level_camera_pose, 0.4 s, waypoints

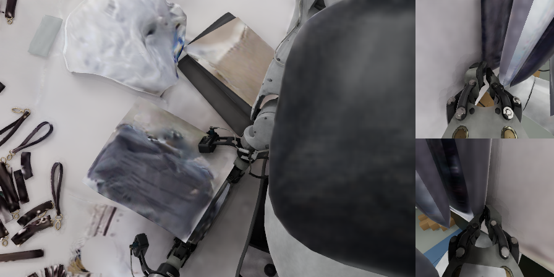R 54 927 85, -42 76 -50, 33 64 69, 0. L -49 927 -70, 40 62 68, 31 -78 54, 0. Camera 944, 0 98 21, 100 0 0
R514732271458576450533564569000 L488732232540562568531422554000

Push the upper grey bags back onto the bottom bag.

R511728265457572445528568568000 L491730233541559570529419551000
